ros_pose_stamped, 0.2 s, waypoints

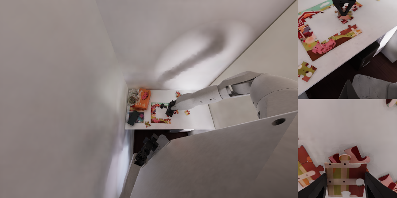R 289 -331 52, 0 1 -100, 42 -91 -1, 44. L 200 -66 181, 20 -75 -63, -97 -25 -1, 0. Base. Head -38 65. Camera 183 7 983, 34 -27 -90, -62 -79 0
right_pose: {position: {x: 0.2892, y: -0.3314, z: 0.0517}, orientation: {x: -0.976, y: -0.216, z: -0.002, w: 0.005}}
right_gripper: {position: 0.0442}
left_pose: {position: {x: 0.2005, y: -0.0663, z: 0.1814}, orientation: {x: 0.712, y: -0.554, z: 0.343, w: 0.263}}
left_gripper: {position: 0.0000}
base: {forward: 0.0000, left: 0.0000, turn_left: 0.000}
head: {pan: -0.668, tilt: 1.132}

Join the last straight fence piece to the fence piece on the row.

right_pose: {position: {x: 0.2173, y: -0.3211, z: 0.0426}, orientation: {x: -0.955, y: -0.297, z: 0.020, w: 0.012}}
right_gripper: {position: 0.0381}
left_pose: {position: {x: 0.2003, y: -0.0662, z: 0.1824}, orientation: {x: 0.713, y: -0.554, z: 0.341, w: 0.261}}
head: {pan: -0.668, tilt: 1.127}
